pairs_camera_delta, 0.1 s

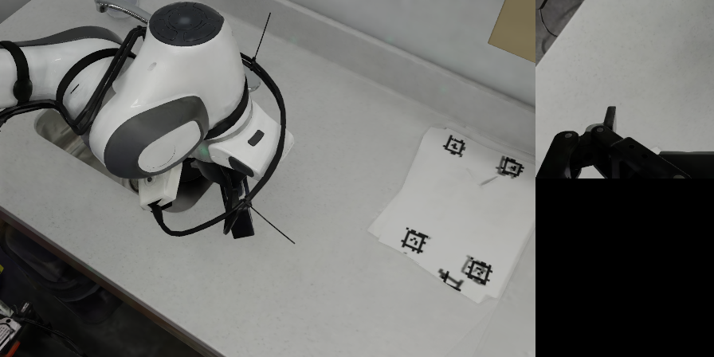R -36 39 855, 11 54 83, -16 -82 55, 88. Camera 926, 0 -55 -83

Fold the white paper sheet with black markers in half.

position x=+44 y=+4 z=+7 rotation rx=+2.6 ry=+3.5 rz=+6.0
